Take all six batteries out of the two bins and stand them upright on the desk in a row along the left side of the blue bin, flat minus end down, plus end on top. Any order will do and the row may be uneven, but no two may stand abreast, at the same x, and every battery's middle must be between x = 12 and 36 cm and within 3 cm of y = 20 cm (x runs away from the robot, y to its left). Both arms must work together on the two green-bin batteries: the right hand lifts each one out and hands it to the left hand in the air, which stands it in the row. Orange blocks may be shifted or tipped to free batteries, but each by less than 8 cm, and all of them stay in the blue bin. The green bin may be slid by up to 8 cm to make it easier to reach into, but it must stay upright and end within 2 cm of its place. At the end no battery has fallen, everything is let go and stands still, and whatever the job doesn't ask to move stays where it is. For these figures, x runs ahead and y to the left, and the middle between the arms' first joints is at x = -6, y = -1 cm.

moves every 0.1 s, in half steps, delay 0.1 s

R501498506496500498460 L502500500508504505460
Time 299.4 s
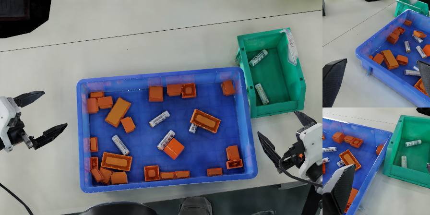C575 R556700296455542579587501549082e563688218 L449698304578532554561484422082e416691235

R501498512492502495460 L502500500513506509460
R502500518485502493463 L506498501525512516463
R500502520478502494481 L508500499530516521482
R500506520476504494492 L512500499534520525493
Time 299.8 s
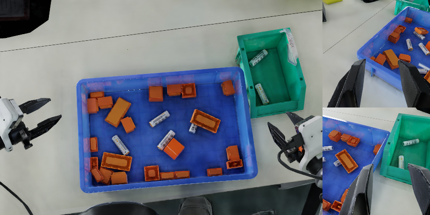C575 R557699299457547577587500549035e565686221 L449698305578531554558495419034e416691234

R504510518476506494500 L512502499536520525500
R505512516477504492500 L514502499536522527500
R505512516477504492500 L516502499536522527500
R505514516475506492500 L520502498533522529500
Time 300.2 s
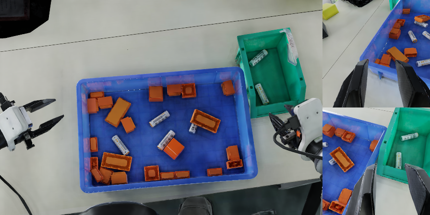C575 R557700303462559571588501547031e569681229 L451698304580533551546520414030e417692235

R505514516475506492500 L520504498531522529500
R505516516475506492500 L522504498531524529500
R505518516475506492500 L524506498529524529500
R505516514477504492500 L524508496529524529500
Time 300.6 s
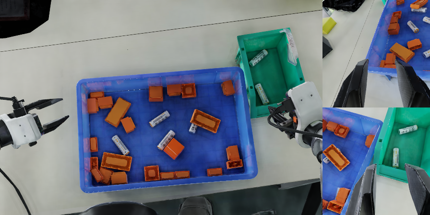C575 R558701306467570563589501545031e570675237 L454699304580537547529544415030e418692237

R505518512477504492500 L526508496527526529500
R507518511479504492500 L526508496527526529500
R507516511479506492500 L528510497527526531500
R507516509481506492500 L528512497525526530500
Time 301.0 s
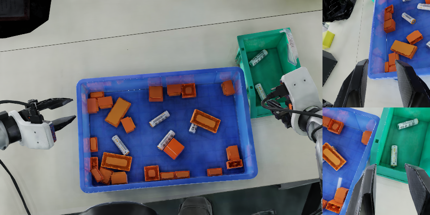C575 R557702310472579555590501544031e570670244 L458700304580544542508561421030e418692240

R507514509482506494500 L530512497525528530500
R510516505482504494500 L530512497525528530500
R511512507485504493500 L531514495523528530500
R513510507487504491500 L533514495523528530500
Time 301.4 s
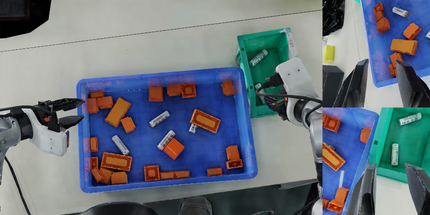C575 R557704312474584547590503543031e569668250 L463702304577552537484572432030e419691244

R513510507489506491500 L533514495521530530500
R512510505489504493500 L533514495521532530500
R509508507490504495500 L533516495521532530500
R509506507490504495500 L533518495521530530500
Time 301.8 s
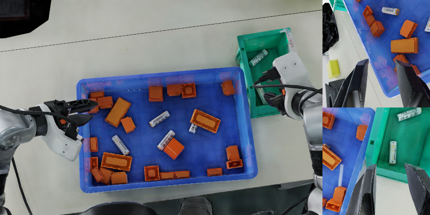C575 R557706313478588542591503542031e567666254 L468704303572561532459575448030e420690248

R507506507493504493500 L532516497519530530500
R509504507493504493500 L532516497519532530500e509482531
R509502507494504495500e495484512 L533516495520534528500e509482531
R509500507496504496500e495484510 L529518495518534528500
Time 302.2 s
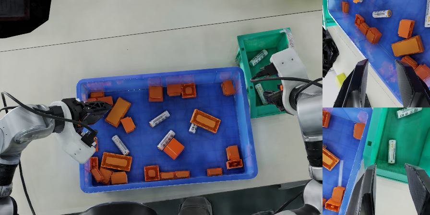C575 R558707314481591538591502541031e566666257 L473706303566570527438571467030e423688254

R506502505496502498500 L531518495518532528500
R501502506 L531516495518534528500
R501500508498502500500 L528518497518534528500
R503498508 L526516498518536528500
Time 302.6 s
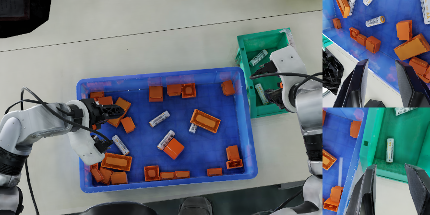C575 R558708314482592535591503541031e565664259 L478709303559578523423562489030e426685259

R505496509500502496500 L526516496518536526500
R505496509 L524516496518536526500
R503496508500502498500 L524516496518536526500
R505496509498502498500 L524514498518536524500
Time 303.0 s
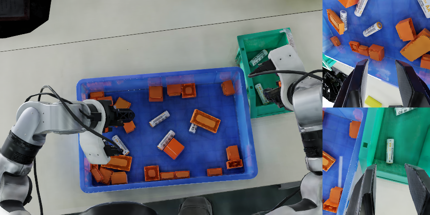C575 R558709315483593534591502541031e564664260 L483711302551584520414549513030e430683264

R505496509 L522514498518538524500
R507496509 L520512500518538524500
R505498509500502498500 L520512500518538522500
R503494510 L518512500518538522500
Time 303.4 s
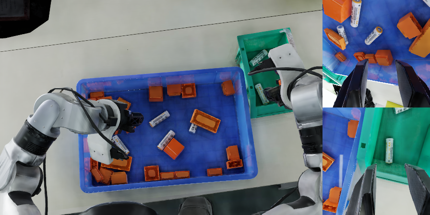C575 R558709315483593532592503540031e564664262 L487713302544588519414534537030e435681269

R503494510500502496500e495486508 L516512499518540522500
R503494508e497486506 L510508499511526515500e511476513
R499496506 L508508501511526513500e509476513
R504500504498502500500 L510508501515530513500
